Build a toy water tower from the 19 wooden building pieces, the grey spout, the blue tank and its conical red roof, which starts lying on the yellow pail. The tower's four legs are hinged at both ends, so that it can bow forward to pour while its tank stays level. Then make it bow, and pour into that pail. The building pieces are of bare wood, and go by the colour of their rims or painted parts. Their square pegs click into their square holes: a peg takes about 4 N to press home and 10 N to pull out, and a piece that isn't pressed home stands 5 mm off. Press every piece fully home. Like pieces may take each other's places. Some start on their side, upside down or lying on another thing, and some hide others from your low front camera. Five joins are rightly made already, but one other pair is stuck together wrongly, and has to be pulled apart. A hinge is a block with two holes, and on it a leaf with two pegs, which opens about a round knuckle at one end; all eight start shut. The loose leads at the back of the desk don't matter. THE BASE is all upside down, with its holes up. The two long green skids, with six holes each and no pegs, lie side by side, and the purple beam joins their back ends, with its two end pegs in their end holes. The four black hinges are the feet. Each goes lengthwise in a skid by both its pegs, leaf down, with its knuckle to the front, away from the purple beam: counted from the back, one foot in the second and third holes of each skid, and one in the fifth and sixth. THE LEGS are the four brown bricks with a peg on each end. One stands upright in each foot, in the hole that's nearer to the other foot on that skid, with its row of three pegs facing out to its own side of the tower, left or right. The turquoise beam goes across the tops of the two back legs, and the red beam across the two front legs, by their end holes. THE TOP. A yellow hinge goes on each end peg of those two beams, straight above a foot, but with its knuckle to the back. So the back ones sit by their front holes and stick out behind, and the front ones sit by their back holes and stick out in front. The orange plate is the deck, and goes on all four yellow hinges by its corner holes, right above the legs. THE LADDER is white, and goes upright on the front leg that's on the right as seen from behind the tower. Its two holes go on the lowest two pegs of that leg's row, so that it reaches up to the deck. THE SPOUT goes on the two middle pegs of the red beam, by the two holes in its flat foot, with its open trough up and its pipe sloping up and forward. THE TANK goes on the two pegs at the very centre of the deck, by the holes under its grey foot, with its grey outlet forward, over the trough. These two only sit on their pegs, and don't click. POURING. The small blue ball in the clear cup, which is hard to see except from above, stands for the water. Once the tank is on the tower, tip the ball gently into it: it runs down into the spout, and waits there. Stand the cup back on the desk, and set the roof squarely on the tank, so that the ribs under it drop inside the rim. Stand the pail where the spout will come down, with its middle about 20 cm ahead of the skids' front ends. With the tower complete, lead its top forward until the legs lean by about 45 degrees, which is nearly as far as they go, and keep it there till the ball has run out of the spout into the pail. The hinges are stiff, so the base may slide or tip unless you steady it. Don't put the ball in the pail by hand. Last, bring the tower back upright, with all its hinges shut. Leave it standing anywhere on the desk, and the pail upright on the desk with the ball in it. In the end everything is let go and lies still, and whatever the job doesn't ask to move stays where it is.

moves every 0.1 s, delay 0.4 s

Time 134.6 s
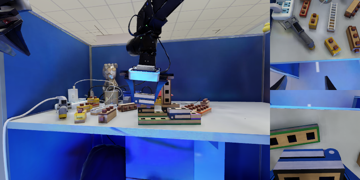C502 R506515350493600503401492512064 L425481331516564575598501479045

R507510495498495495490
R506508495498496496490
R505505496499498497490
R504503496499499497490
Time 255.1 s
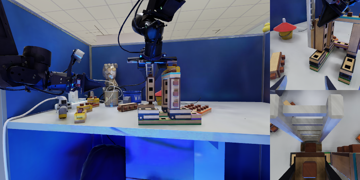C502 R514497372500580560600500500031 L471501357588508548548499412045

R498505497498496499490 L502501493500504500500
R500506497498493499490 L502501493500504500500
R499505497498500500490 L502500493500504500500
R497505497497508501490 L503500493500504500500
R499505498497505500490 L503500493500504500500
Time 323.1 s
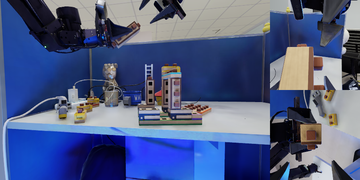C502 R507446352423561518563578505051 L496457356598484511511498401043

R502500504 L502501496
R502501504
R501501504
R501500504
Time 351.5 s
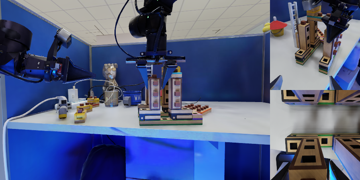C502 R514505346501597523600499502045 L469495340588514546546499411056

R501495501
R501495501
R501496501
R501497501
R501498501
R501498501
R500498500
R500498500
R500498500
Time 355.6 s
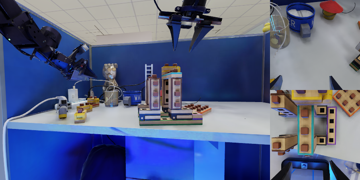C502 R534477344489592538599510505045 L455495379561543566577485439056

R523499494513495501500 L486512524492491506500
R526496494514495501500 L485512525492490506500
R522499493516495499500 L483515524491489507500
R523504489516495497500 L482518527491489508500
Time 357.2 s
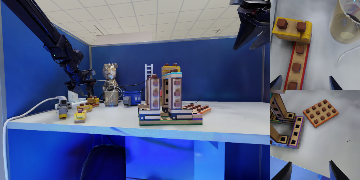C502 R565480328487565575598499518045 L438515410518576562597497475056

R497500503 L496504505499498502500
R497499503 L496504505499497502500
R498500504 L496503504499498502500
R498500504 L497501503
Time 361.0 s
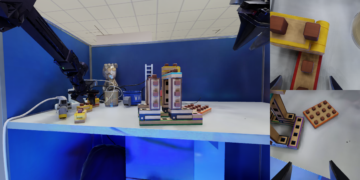C502 R565480328487565575598499518045 L436528419512580559598500479056

R497500503 L501502507
R498499503 L500501505
R498499503 L500499503
R497500503 L500497503
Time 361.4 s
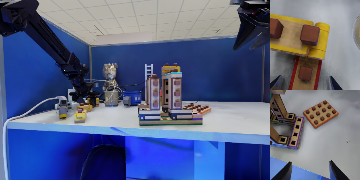C502 R565480328487565575598499518045 L436530420512580559598500479056

R497500503 L500497503
R498499503 L500497502
R498499503 L500497502
R498500503 L500497502
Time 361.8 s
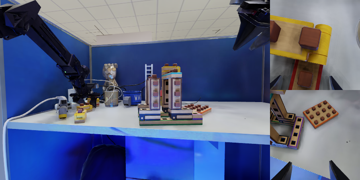C502 R565480328487565575598499518045 L437531421512580559598500479056

R498500503 L500496502
R498499503 L500497501
R497499503 L500497501
R497500503 L500497501
R498500503 L500497501
R498499503 L500497501
R497500503 L500497501
R497500503 L500497501
R497499503 L500497501
R497500503 L500497501
R497500503 L499497501
R497499503 L500498501
R497499503 L500498501
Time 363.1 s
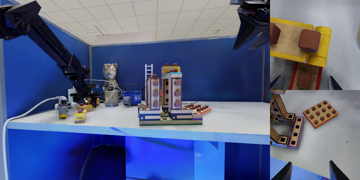C502 R565480328487565575598499518045 L437531421512580559598501480056

R497500503 L500498501
R497500503 L500498501
R497500503 L500498501
R497500503 L500498501
R498500503
R498500503
R497499503
R497499503 L500499500500500499461
R498500503 L500500500500500499461
R498500503 L500499500501500500475
R498499503 L499500500500500500486
R497499503 L499500500500500500486
R497500503 L499500500500500500486
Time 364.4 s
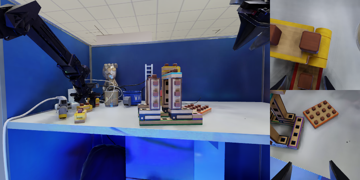C502 R565480328487565575598499518045 L437531421512580559598500480032

R498500503 L499492500
R498499503 L499485499
R497500503 L499479499
R497500503 L500475500
R497499503 L499483500
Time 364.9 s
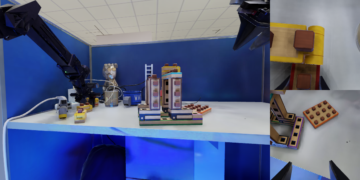C502 R565480328487565575598499518045 L437531421512580559598500480032

R497500503 L499493499
R497500503
R497499503
R497499503
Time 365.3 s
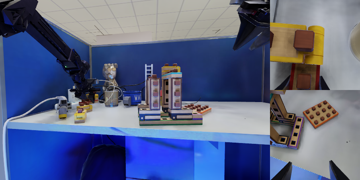C502 R565480328487565575598499518045 L437523422512579560598500480032

R497500503
R497500503
R498499503
R498500503
R497500503
R497500503
R498499503
R497500503
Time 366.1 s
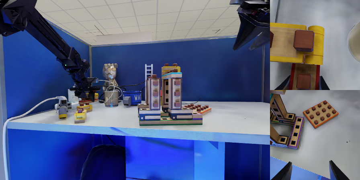C502 R565480328487565575598499518045 L437523421512580559598500480032

R497500503
R497500503
R497500503
R498499503
R498500503
R497500503
R497500503
R498499503
R498500504
R498500503
R497499503
R497499502
R498499502
R498499502 L507483490499499499490
R497500502 L514465480498498499490
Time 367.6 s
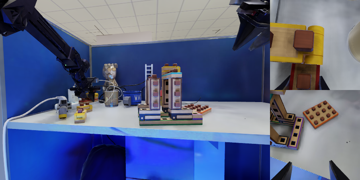C502 R565480328487565575598499518045 L437523421512580559598500480032

R497499502 L525459470497497499490
R498499502 L532467464495497498490
R498499502 L529484463493497499490
R498499502 L523492467493496500490
R498499502 L519492471495495500490
R497499502 L518491471495495500490
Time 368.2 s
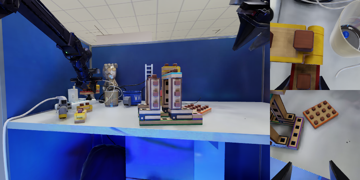C502 R565480328487565575598499518045 L445508412512581558598498482032

R497499502 L521491470496496500490
R497499502 L521493470495496500490
R497499502 L521494470496495501490
R498499502 L520494470496495502490
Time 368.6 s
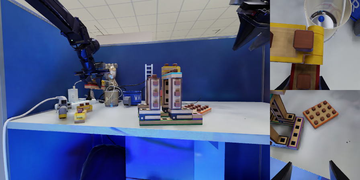C502 R565480328487565575598499518045 L454503400510584553599497486032

R499499502 L520493470496495502490
R498499502 L520493471497495501490
R497499502 L519493471497494502490
R497499502 L519492471498494502490
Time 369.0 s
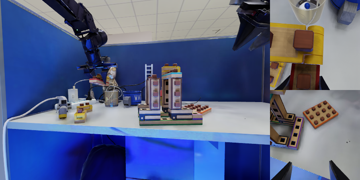C502 R565480328487565575598499518045 L463499389508586550599496490032

R497499502 L520491472499494503490
R498499502 L520488474500494502490
R498499502 L521489475500495503490
R497499502 L522487478501495502490
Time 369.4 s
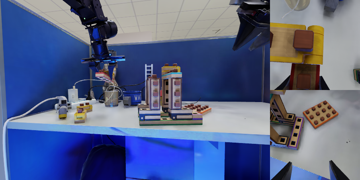C502 R565480328487565575598499518045 L471495379505588548600497494032

R497499502 L523486480502495502490
R498499502 L523487481502495503490
R498499502 L525491483503495503490
R498499502 L527493485503495503490
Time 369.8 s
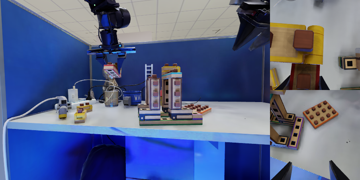C502 R565480328487565575598499518045 L482488368502587549600498499032

R498499502 L527493487504495502490
R497499502 L529497491504495502490
R497499502 L530502495505496502490
R498499502 L528506497504496502490
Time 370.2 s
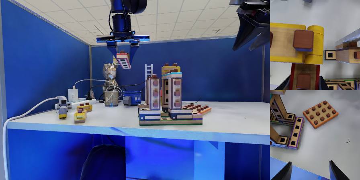C502 R565480328487565575598499518045 L494481361501585553600497503032

R498499502 L517506499503497502490
R497499502 L508511503502497503490
R497499502 L505515507502498503490
R497499502 L505518508502498503490
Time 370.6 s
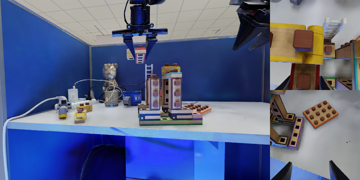C502 R565480328487565575598499518045 L507479358501582558600495506032

R497499502 L506516507502498502490
R498499502 L505514506501498502490
R498499502 L504512505501499503490
R497499502 L504511504501499503490
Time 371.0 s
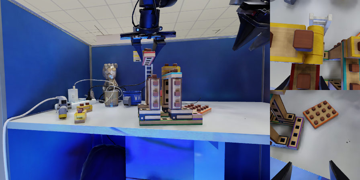C502 R565480328487565575598499518045 L510482359500581559600495507032

R497499502 L503510504501499502490
R498499502 L503511504501499503490
R498499502 L503510504502499502490
R497499502 L501509503501499503490
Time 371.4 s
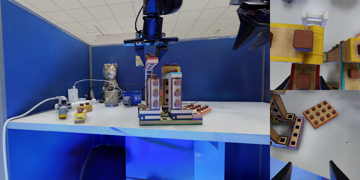C502 R565480328487565575598499518045 L512485360499581559600495508032

R497499502 L500505502
R498499502 L498503501
R498499502 L497506501501499503490
R498499502 L497506501501499503490
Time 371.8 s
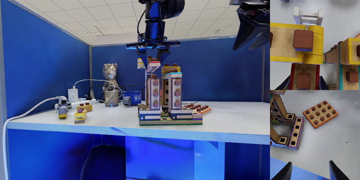C502 R565480328487565575598499518045 L514488361499580559600495508032

R497499502 L498503501
R497499502 L499500502
R498499502 L499500502
R498499502 L498500501
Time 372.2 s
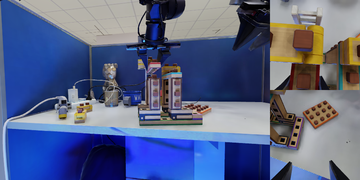C502 R565480328487565575598499518045 L514489361498581559600496508032

R497499502 L498502501
R497499502 L498502501
R498499502 L498502501
R498499502 L497503501
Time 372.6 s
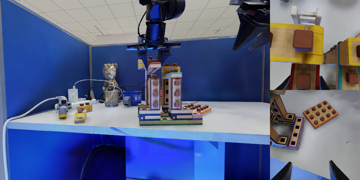C502 R565480328487565575598499518045 L514488361499580560600495508032

R498499502 L497503501
R498499502 L498502501
R497499502
R497499502
R497499502 L499502501
R497499502 L499502501
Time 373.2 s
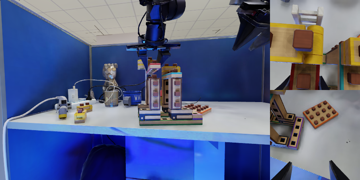C502 R565480328487565575598499518045 L514489361498580560600496508032

R497499502 L499503500
R498499502 L499504500
R498499502 L499504500
R498499502 L499504500
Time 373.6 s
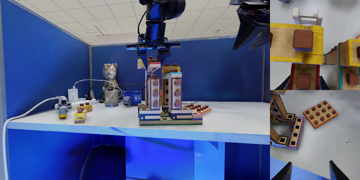C502 R565480328487565575598499518045 L514487362498580560600496508032

R497499502 L499504500
R497499502 L499504500
R498499502 L499508500
R498499502 L499511500
R497499502 L500507501
R497499502 L500502502502500500490
R498499502 L500502501
R498499502 L500504501
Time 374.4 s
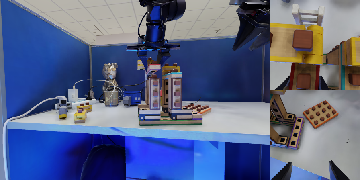C502 R565480328487565575598499518045 L513491361496580559600498508032

R498499502 L500502501
R498499502
R498499502 L500501500
R497499502 L500501500
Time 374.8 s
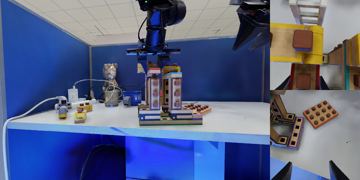C502 R565480328487565575598499518045 L513492362497580561600497509032

R497499502 L500502500
R497499502 L500502500
R498499502 L500502500
R498499502 L500502500
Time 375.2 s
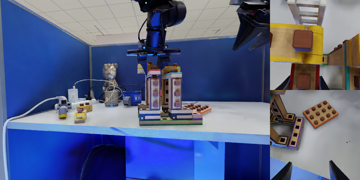C502 R565480328487565575598499518045 L513493362497579561600498509032

R498499502
R498499502
R497499502
R497499502
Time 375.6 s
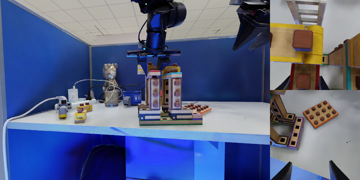C502 R565480328487565575598499518045 L513494362497579561600498509032

R497499502
R497499502
R498499502
R498499502
R498499502
R498499502
R497499502
R497499502
R497499502
R497499502
R498499502
R498499502
R497499502
R498499502
R498499502
R497499502
R497499502
R498499502
R498499502
R498499502
R498499502
R498499502 L500501500501501500490
R498499502 L500502500500502500490
R498499502 L499506499499502501490
R497499502 L498511497497502502490
R497499502 L498516495495502504490
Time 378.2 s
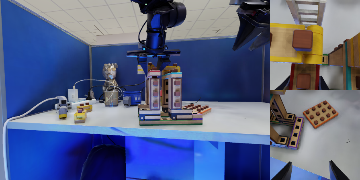C502 R565480328487565575598499518045 L513494362497579561600498508032

R498499502 L497521493493502505490
R498499502 L497523493493502505490
R498499502 L497524492493502505490
R498499502 L497529490492502505490
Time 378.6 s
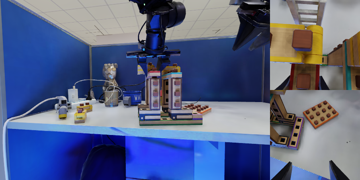C502 R565480328487565575598499518045 L513494362498578562600497507032

R498499502 L497533489490503506490
R499499502 L496536486488503506490
R499499502 L496541483486503507490
R498499501 L496540483486503507490
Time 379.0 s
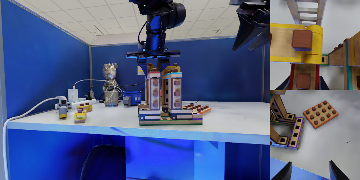C502 R565480328487565575598499518045 L513495362497579562600498507032

R498499501 L497539484487503506490
R498499501 L499528488490503503490
R498499502 L501515493493502501490
R498499502 L502509495495501500490
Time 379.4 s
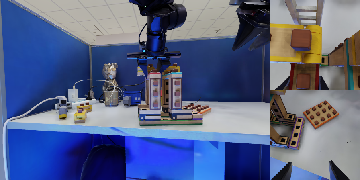C502 R565480328487565575598499518045 L513495361497578563600499507032

R498499501 L501501498498501499490
R498499501 L501503498
R498499501 L501504498497501499490
R498499502 L501504498497501499490
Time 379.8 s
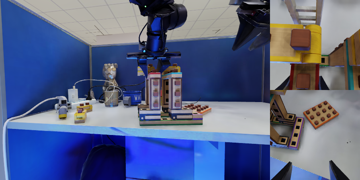C502 R565480328487565575598499518045 L514495361496578563600499507032

R498500502 L501504497497501499490
R498499501 L502504497
L502504497
L501504498
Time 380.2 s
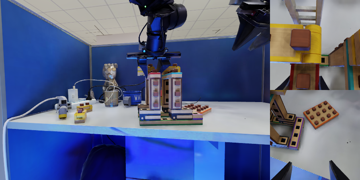C502 R565480328487564575598499518045 L513495361497578563600499507031

L501504498
L502504497497501499515
L502504497497501499515
L501503498498500500510
L499502500
hold
